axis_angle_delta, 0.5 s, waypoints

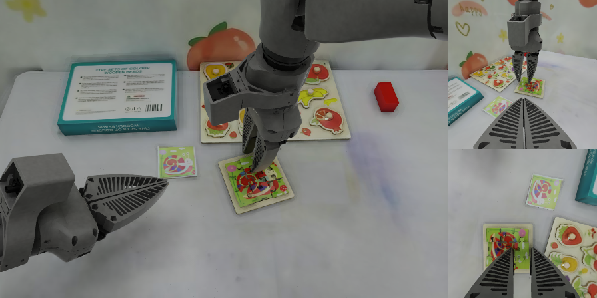R 593 -36 29, 0 6 -100, 96 27 2, 34. L 503 115 99, 47 -74 -48, -84 -54 0, 0. Camera 256 45 584, 54 -5 -84, -4 -100 3

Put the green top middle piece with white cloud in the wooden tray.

right position: -0.2 -0.6 2.9; rotation: -0.97 0.19 -0.18 0.6; gripper: 3.5
left position: 0.0 0.0 0.0; rotation: 0.80 0.13 0.58 0.1
